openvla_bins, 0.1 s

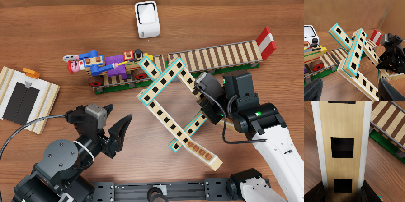R 158 -5 775, -36 -18 92, 69 -71 13, 31. L -80 32 604, 58 -65 50, 81 39 -44, 56. Camera 910, 1 -31 -95

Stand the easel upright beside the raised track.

127 126 121 132 121 132 0 128 129 128 127 127 128 142
